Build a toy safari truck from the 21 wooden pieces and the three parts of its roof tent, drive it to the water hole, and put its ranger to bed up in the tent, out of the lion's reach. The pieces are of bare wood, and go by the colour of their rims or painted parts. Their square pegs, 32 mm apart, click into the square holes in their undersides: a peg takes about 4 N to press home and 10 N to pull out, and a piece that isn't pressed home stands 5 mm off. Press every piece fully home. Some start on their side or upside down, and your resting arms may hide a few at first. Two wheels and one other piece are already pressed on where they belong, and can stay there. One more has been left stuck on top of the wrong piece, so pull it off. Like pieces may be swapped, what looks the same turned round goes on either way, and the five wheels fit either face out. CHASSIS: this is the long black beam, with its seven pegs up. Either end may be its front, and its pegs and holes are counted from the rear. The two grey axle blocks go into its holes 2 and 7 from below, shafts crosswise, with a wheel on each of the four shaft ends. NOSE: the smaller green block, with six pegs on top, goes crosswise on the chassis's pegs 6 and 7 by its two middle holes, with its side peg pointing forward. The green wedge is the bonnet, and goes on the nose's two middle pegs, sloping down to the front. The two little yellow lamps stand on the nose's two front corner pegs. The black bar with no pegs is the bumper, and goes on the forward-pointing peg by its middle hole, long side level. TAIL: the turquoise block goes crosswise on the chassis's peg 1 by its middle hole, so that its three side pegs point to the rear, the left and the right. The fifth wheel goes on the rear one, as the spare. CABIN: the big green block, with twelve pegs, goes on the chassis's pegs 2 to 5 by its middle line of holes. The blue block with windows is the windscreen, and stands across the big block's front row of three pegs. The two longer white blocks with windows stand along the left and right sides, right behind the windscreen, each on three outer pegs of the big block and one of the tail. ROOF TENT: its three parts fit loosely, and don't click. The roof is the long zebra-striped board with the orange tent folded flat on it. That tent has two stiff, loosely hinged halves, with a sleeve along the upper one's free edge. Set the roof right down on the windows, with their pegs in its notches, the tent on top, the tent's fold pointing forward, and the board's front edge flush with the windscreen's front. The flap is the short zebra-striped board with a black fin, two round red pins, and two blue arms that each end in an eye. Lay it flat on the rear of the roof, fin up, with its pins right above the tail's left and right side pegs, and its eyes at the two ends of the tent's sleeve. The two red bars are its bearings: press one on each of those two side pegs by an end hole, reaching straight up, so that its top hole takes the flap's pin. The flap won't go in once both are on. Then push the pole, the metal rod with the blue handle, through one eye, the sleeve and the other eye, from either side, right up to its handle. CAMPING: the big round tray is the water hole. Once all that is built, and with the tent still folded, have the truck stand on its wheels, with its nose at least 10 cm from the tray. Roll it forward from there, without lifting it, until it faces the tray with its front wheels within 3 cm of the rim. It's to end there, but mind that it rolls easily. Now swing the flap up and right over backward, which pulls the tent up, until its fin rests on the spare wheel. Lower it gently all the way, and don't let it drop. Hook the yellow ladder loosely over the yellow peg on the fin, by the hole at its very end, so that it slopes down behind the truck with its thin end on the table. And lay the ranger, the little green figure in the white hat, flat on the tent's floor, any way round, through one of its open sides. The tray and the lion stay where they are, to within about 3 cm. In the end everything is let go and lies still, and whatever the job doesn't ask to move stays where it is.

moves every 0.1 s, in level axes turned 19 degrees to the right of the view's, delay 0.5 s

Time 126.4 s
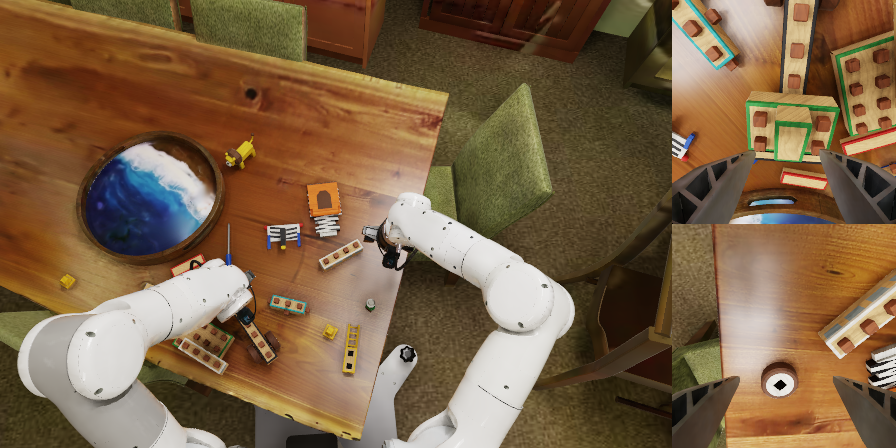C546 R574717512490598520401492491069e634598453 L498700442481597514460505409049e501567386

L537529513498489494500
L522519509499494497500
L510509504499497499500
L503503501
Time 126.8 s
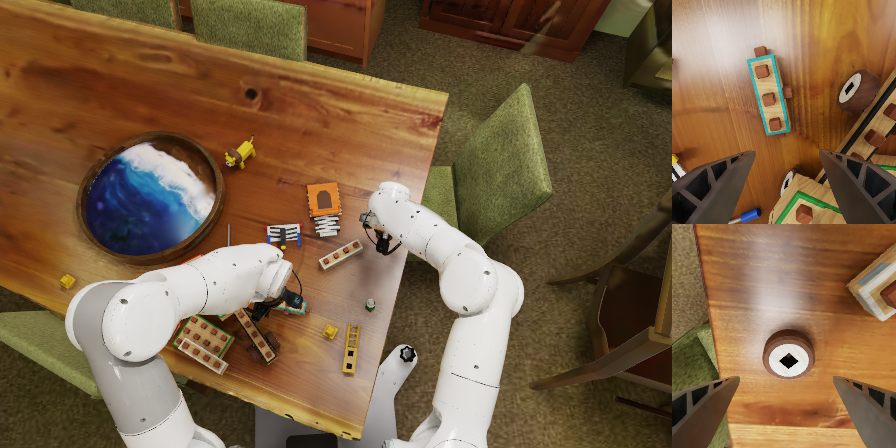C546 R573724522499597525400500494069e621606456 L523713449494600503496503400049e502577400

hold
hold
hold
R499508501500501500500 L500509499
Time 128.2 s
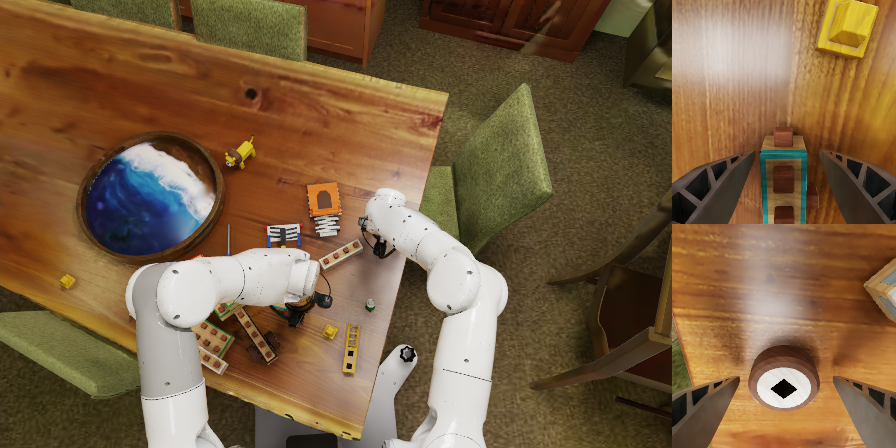C546 R572735523499597525400500495069e617614457 L534733452500600500508500400049e504596414

R501500500500500500488 L500500500500500500488
hold
hold
hold
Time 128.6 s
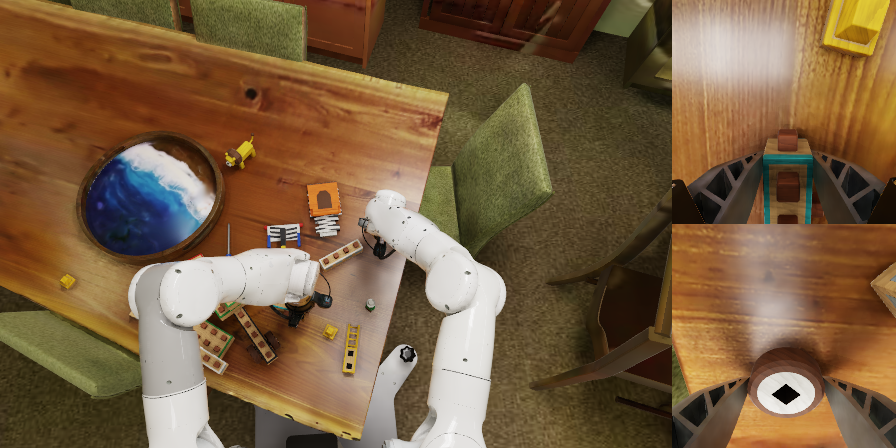C546 R572735524499597526400500496051e617615457 L534734452500600499508499400031e505597414

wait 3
R500492500 L500492500
R500485500 L500484500
R497475500498508505490 L499474506504490496490
R494469497496516511490 L499469511507481493490
R487466499493527517490 L495470526510470487490
R481468496489534522490 L495473539512462482490
R477470497487536522490 L489476548510460479490
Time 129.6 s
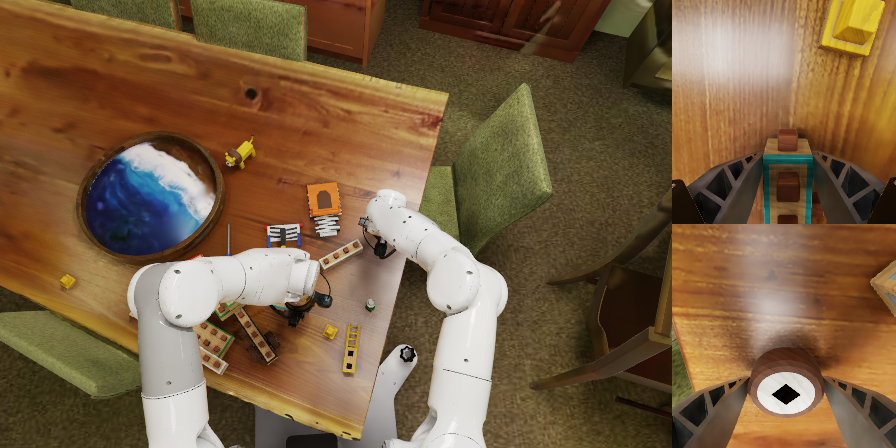C546 R573731524498597526400499498051e620613457 L534730453501600501510501401031e501595411

R476472496485536521490 L491479551509461477490
R472476495483536520490 L487480559507461475490
R474479495481536519490 L488480560505464472490
R471480494479534519490 L485480564504465470490
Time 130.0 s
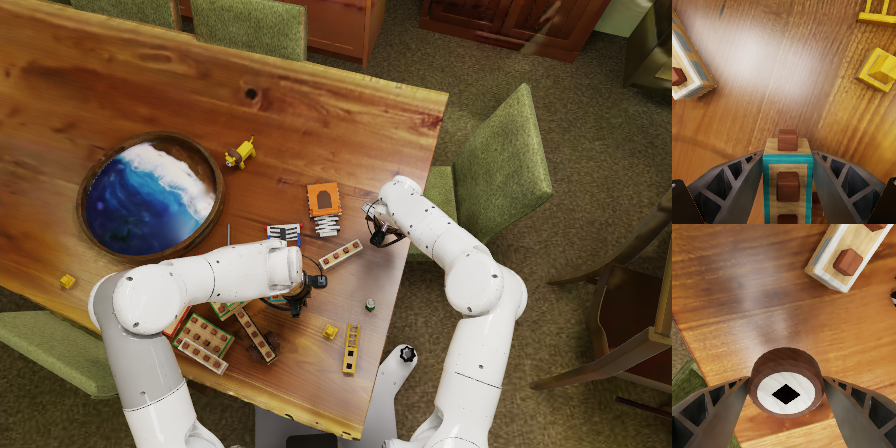C546 R568720522484597519408479534051e626609457 L532719464514598517549508413031e491594404

R470481493477534518490 L484480565502466468490
R469485492476532516490 L484481562500471469490
R468488491475529514490 L484480560500475471490
R473494492481520510490 L490485543500484480490
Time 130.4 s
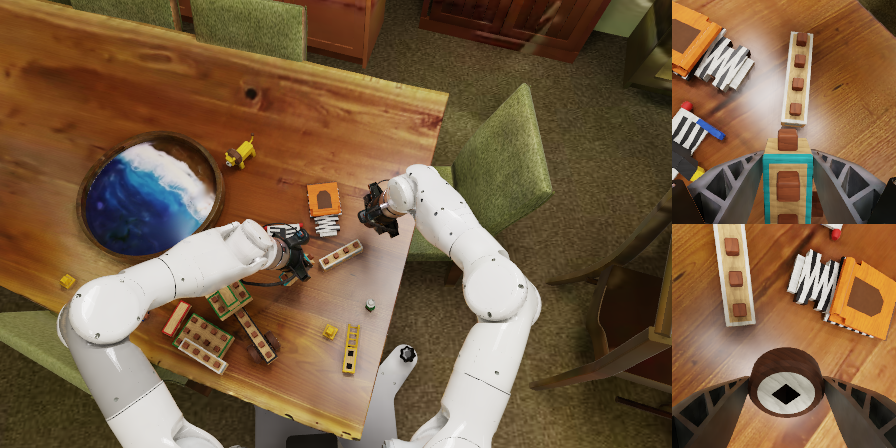C546 R557709520463593509449472581051e632611457 L529711486533586539587487453031e479603397

R477498493488512507490 L493489528500491488490
R482500494495506503490 L497493514500496494490
R485501495 L499497505
R489499495
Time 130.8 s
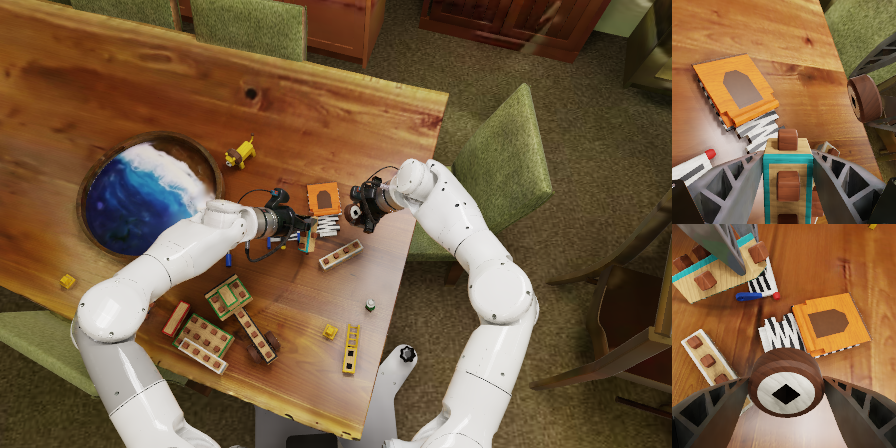C546 R545703517444583500498499600051e633616457 L523703511547567557584447493031e477615399

R494499497
R498500499
R498500499
R498500499
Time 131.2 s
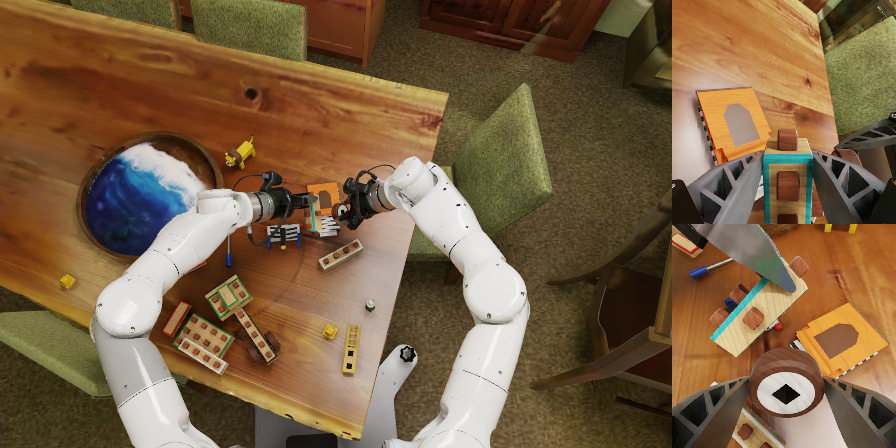C546 R538703515440580498509509599051e631620457 L521701518549562561579438499031e479620402

R498500499
R498500499
hold
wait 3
R495494495500500501490
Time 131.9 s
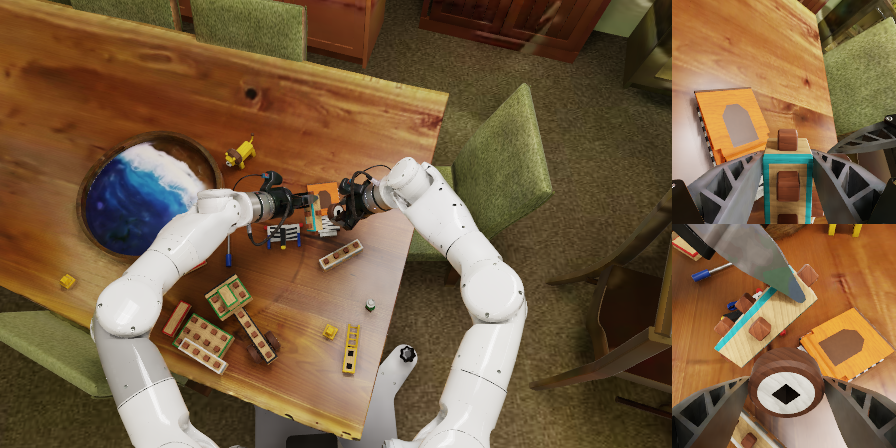C546 R537703514440580498509509599051e631620457 L521701518549562561578438499031e479620402

R490488490
R485487489500500502490
R483490490
R491496494
R496497498
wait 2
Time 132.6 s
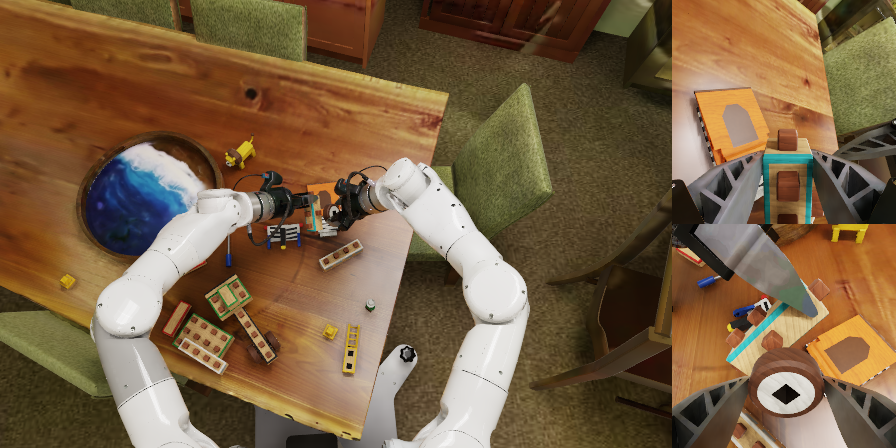C546 R532699511438579498509509599051e631619457 L521701518549562561578438499031e479620402

R500500501
R499501501501500500490
R498501500
R497502499
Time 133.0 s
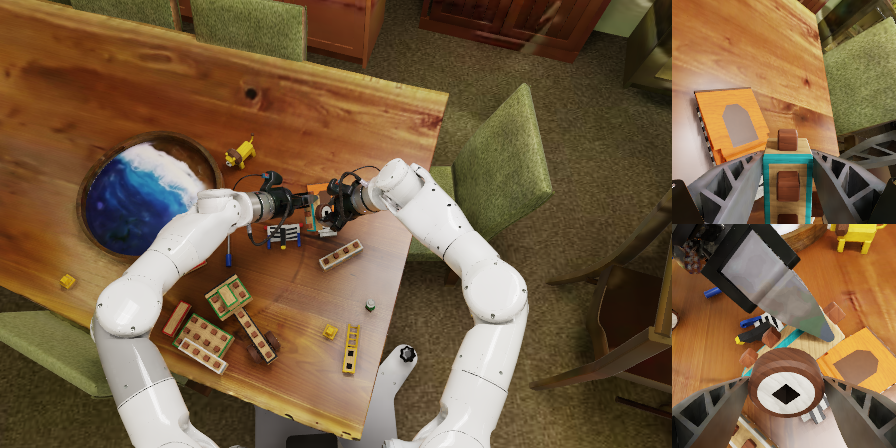C546 R530698510438578498509510599051e631618457 L521701518549562561578438499031e479620402

R497502500
R498503500
R499502500
R499502499
R499502499
R499503499
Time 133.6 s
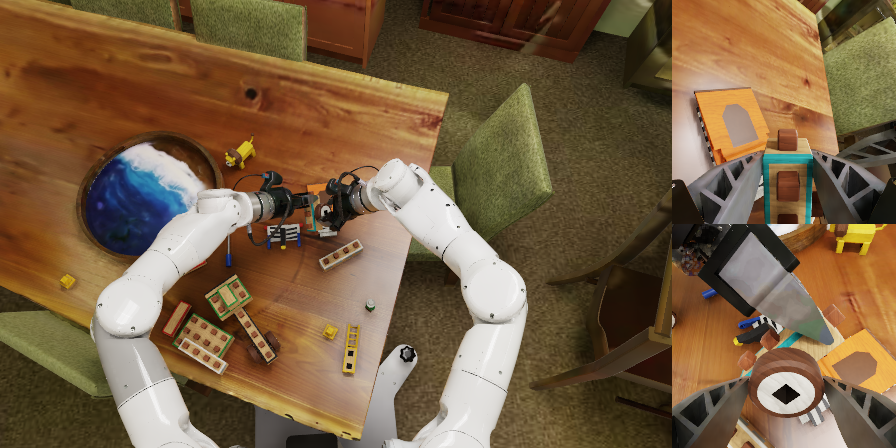C546 R529699510438579499509509599051e631618457 L521701518549562561578438499031e479620402

R499502499
R498502500
R498501499
R499501498
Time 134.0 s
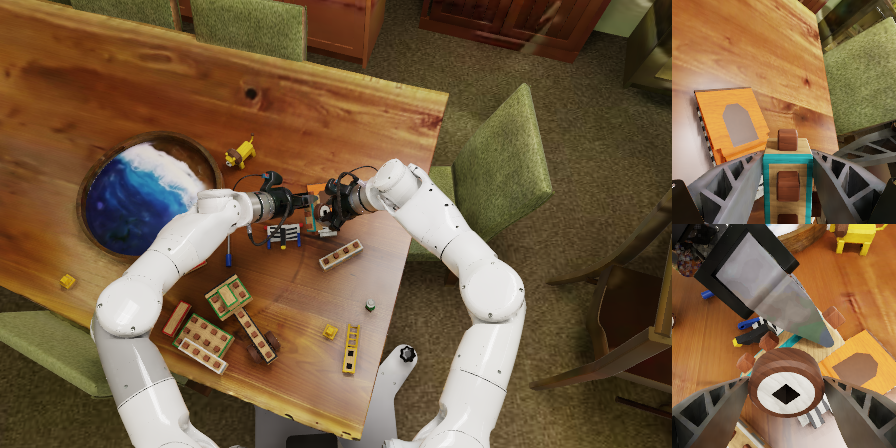C546 R529699510438578499509509599051e630619458 L521701518550562561578438499031e479620402

R499501498
R499501498
R499500498
R500500498
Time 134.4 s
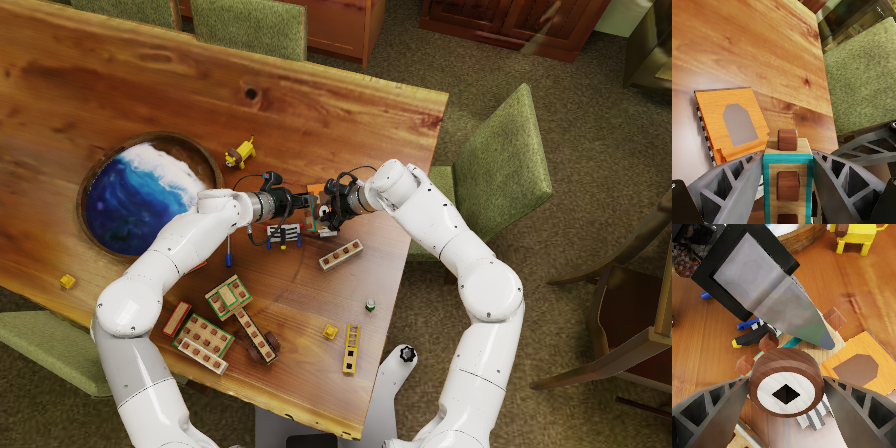C546 R528700510438578499509509599051e630619458 L521701518549562561578438499031e479620402

R500501498
R499501498
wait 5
R496502498
R493504498499499501490
R492505498
R492505497 L502499501
R491505496499499501490 L502498501
R490505496 L504496501
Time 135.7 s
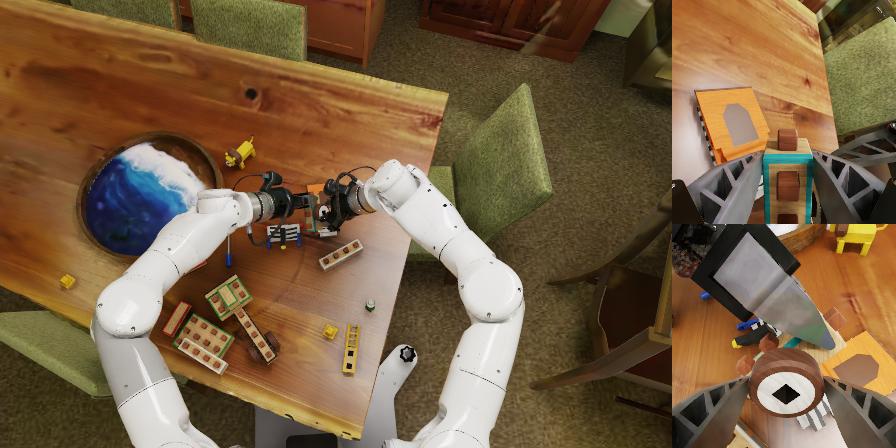C546 R527700510438578499509509599051e629619458 L521701518549562561579438500031e479620402

R493503496 L507494502
R496501496 L510493502
R497501496 L511492502
R497501496 L511492502
